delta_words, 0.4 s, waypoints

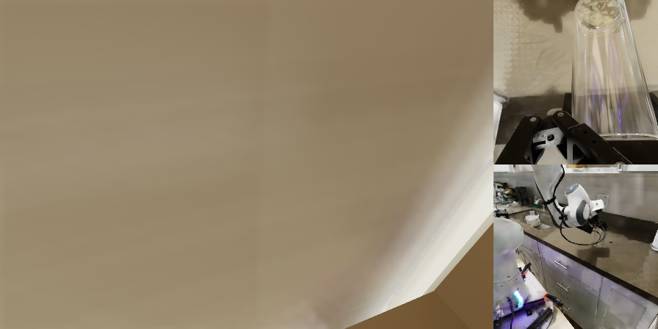R 128 874 934, 67 74 10, -15 0 99, 72. Camera 997, 0 58 82, 100 0 0

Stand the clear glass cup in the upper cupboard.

R left 13 up 153 away 8 tipaway 0 close 40
